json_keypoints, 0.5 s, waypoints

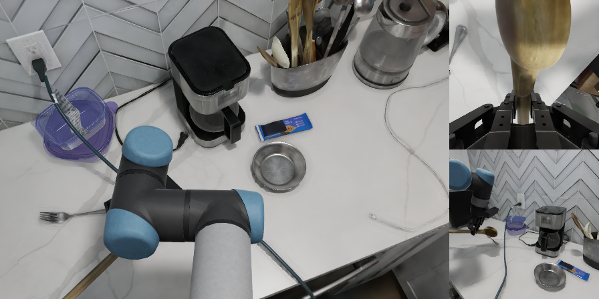R 412 47 158, -15 35 -92, -91 -41 -1, 16. Camera 119 -49 1025, 43 -16 -89, -36 -93 0
{"arm": {"points": [430.2, 4.9, 268.4, 428.3, 54.7, 157.8, 395.5, 39.8, 157.5]}}

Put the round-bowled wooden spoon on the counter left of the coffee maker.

{"arm": {"points": [421.3, 36.4, 160.6, 408.7, 86.8, 52.0, 390.4, 78.2, 52.0]}}
